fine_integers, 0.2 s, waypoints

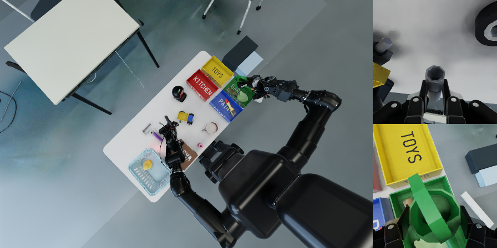R 379 -502 150, 44 -20 -87, -31 -95 6, 69. L 548 88 62, 54 -26 -80, 20 96 -17, 23. Camera 385 66 1047, 7 -7 -100, -71 -71 0
37938,-50189,15024,28804,-4366,7302,6862,54779,8750,6158,1935,25248,-3022,2282

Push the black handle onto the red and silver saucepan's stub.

37655,-50754,14824,28839,-5416,7348,2732,54702,8740,6228,1848,25286,-2942,37
